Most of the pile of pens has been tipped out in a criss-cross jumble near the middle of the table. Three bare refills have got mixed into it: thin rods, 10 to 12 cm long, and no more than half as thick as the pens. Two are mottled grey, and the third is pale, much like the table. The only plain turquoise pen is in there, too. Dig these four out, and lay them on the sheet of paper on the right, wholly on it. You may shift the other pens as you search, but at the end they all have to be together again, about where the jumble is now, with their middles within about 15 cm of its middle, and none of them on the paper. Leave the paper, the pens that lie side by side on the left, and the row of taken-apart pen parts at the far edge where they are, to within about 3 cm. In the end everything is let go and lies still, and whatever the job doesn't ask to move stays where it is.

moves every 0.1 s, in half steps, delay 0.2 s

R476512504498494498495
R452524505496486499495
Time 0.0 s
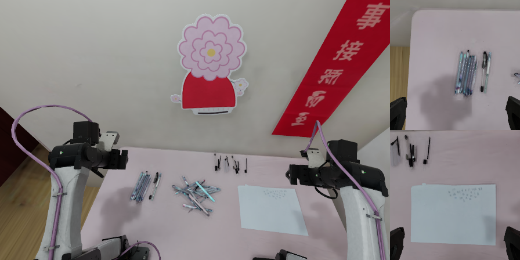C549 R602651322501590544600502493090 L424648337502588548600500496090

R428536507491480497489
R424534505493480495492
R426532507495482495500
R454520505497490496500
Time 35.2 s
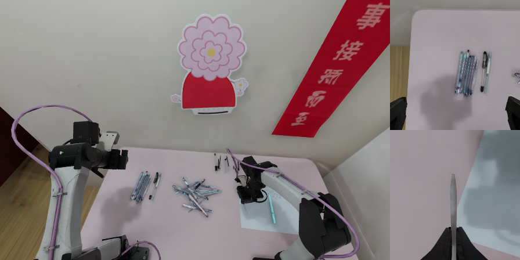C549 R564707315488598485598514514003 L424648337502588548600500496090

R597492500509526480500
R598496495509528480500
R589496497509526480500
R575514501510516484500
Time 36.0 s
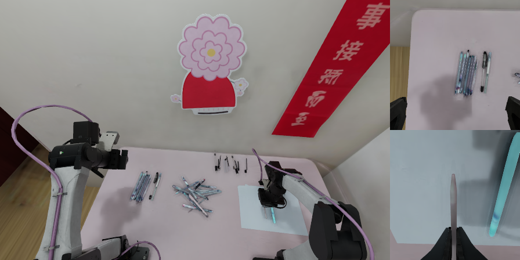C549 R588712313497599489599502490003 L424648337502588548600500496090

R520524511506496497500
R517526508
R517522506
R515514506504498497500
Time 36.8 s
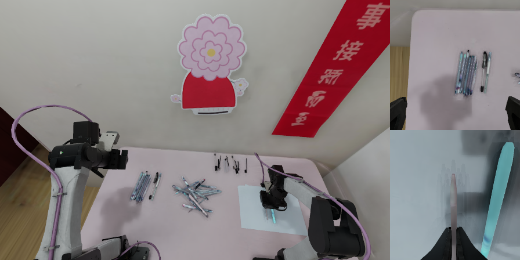C549 R590719313497600491600502491003 L424648337502588548600500496090

R509508505
R509504505
R509500505
R510498502
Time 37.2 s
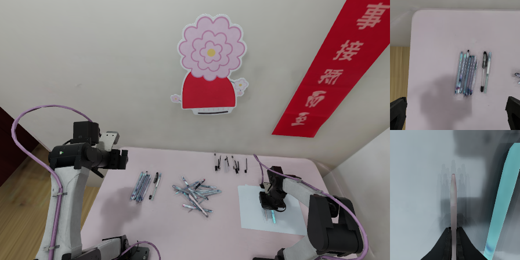C549 R590721314497600491600502491003 L424648337502588548600500496090

R510498500
R510498500
R508498501
R508498501
R508498501
R508498501
R508498501
R508498501
R506498501
R504498501
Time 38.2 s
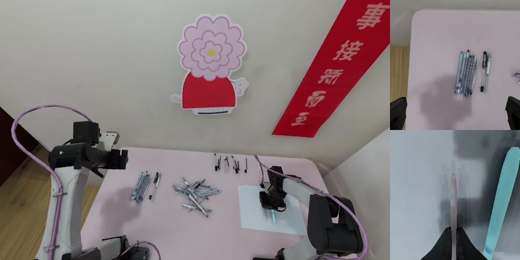C549 R591721314498600491600501491003 L424648337502588548600500496090

hold
hold
hold
hold
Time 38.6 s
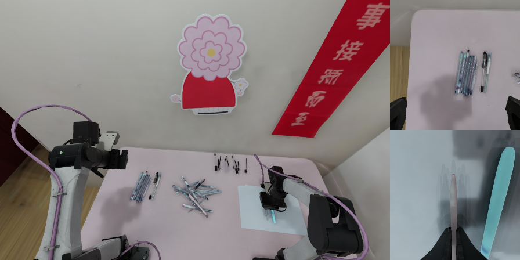C549 R591721314498600491600501491003 L424648337502588548600500496090

R500498500502500500514
R500496500502500500514
R500488500502500500510
R500478500
R500456500
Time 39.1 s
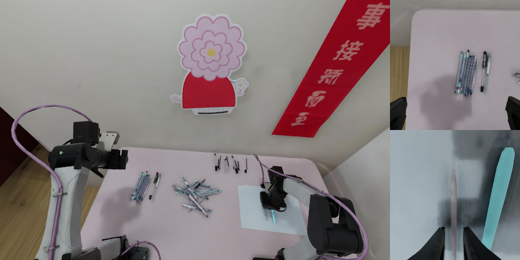C549 R591721314498600491600501491016 L424648337502588548600500496090

R500432502
R479412507504506499500
R456404505502514500500
R429430497500522498500
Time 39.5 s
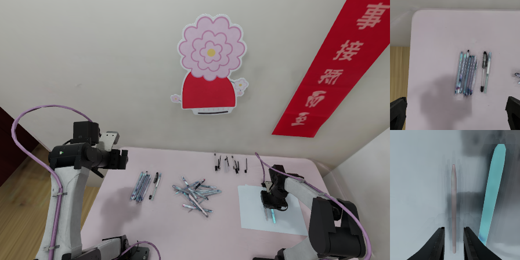C549 R591714315499600493600501491016 L424648337502588548600500496090

R412456493498530500500
R405476490496536501500
R409482498498542500500
R406480506502544500500
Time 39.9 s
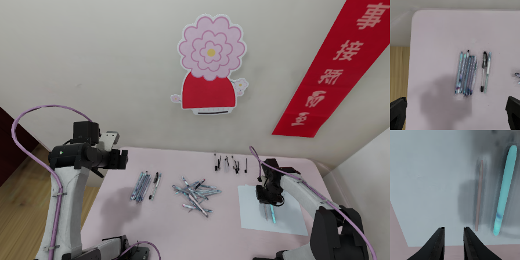C549 R580707315500600493599499485016 L424648337502588548600500496090

R404484508502546502500
R404490506500546502500
R406492506500546502500
R406492506500546500500
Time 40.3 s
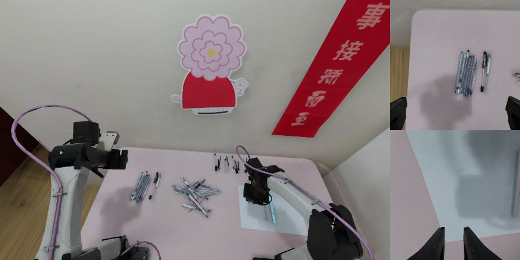C549 R565705316500600495595498470016 L424648337502588548600500496090

R434492504500536502500
R434492504500536502505
R428492505500538500505
R410492507500540500500
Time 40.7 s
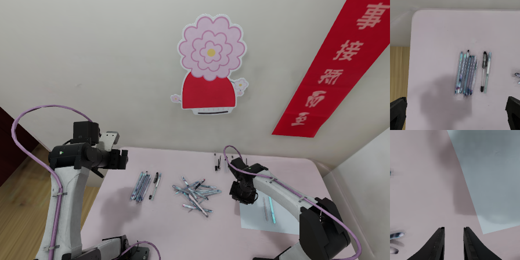C549 R553704317500600496589499455018 L424648337502588548600500496090

R400496505500538500500
R406500504500540500500
R410504504500540498500
R439502501500532498500
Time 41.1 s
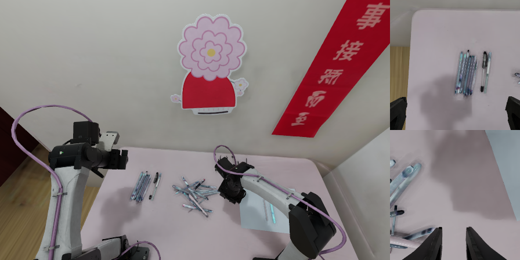C549 R538704319499600498582499443021 L424648337502588548600500496090

R443504498500528498500
R447506500500528498500
R440508503500526498500
R443510500499522496500
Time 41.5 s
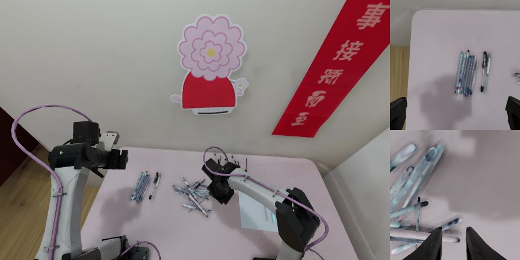C549 R526705320499600498573500432021 L424648337502588548600500496090

R459506498499518496500
R469504499499516496500
R475504498499514496500
R477504497499512496500
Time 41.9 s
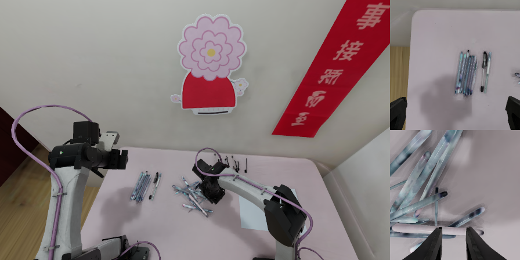C549 R519707320499600499568500427021 L424648337502588548600500496090

R479504497499510496500
R481504497499510496500
R481504497499508496500
R479504497499508496500
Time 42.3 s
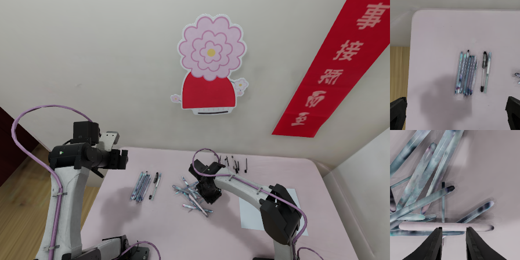C549 R516707321498600499565500424021 L424648337502588548600500496090

R485504496499506494500
R491502495499506494500
R497502494499504494500
R499502496
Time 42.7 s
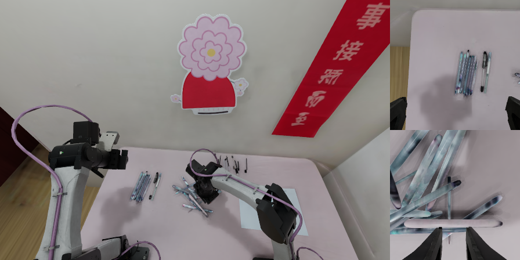C549 R514707321499600499564500423021 L424648337502588548600500496090

R499502496
hold
R499502496
R499502496
R499502496
R499502496
hold
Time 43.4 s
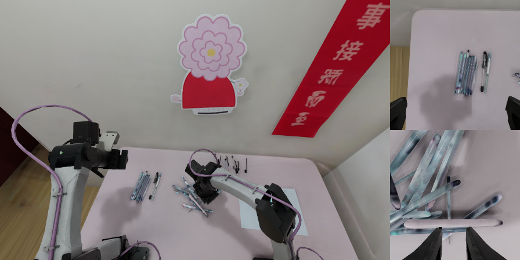C549 R514708320500600499563499422021 L424648337502588548600500496090

hold
hold
hold
hold
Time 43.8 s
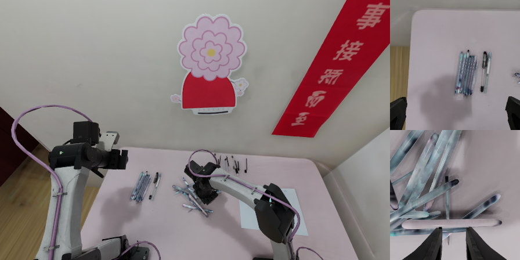C549 R514708320501600499563498422021 L424648337502588548600500496090

R492520503
R487538506500502500500
R487552506
R485552508
R491546505
R494546503
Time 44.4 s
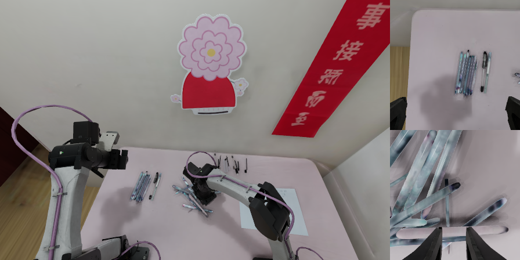C549 R512714321502600498562497422021 L424648337502588548600500496090

R498542500
R498540500
R493530495
R486524490
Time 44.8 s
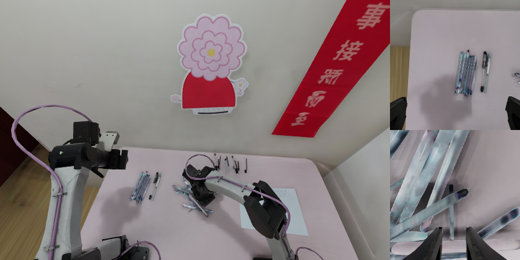C549 R512719321502600498562498421021 L424648337502588548600500496090

R479518481
R476514477
R474512476
R474510478
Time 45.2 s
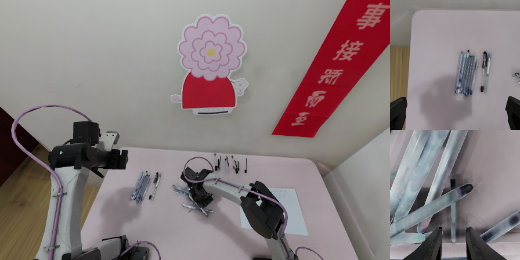C549 R509721319501600499563498422021 L424648337502588548600500496090

R470508478
R468508478
R467504481
R469500480
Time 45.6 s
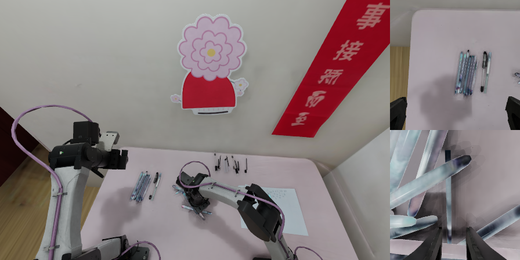C549 R505722315502600499563498422021 L424648337502588548600500496090

R470500478
R472502476
R474502476
R476502475
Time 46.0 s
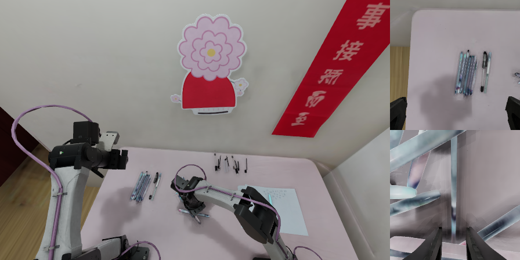C549 R499722312501600500563499422021 L424648337502588548600500496090

R497500492
R515500506
R526500514
R524500513
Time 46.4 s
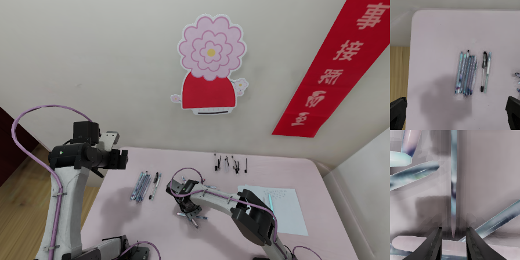C549 R497722310501600500562499422021 L424648337502588548600500496090

R528500512
R526498508
R526498508
R524494511
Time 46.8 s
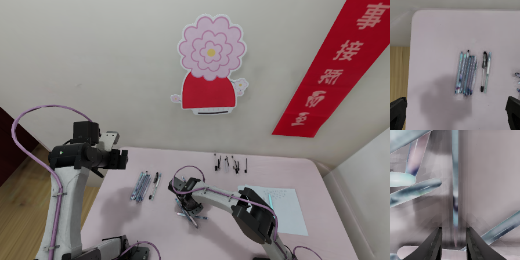C549 R500723312502600499561498421021 L424648337502588548600500496090

R522490511
R522490511
R520490509
R517490508
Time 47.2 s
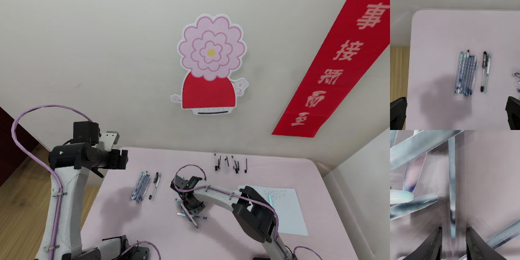C549 R502723313502600498562497421021 L424648337502588548600500496090

R513490504
R510490502
R512490502
R510490502
